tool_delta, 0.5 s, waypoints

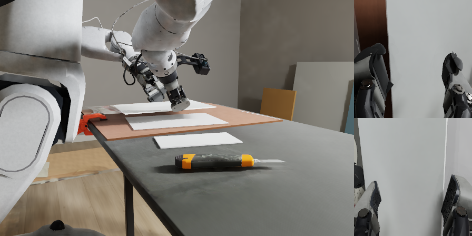R 5 113 939, 28 68 68, 28 62 -73, 78. L -57 118 1083, 64 72 -27, 31 -55 -77, 63. Camera 189, 0 18 98, 100 1 0

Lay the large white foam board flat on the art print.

R522537471500505507497 L497562543493495507497
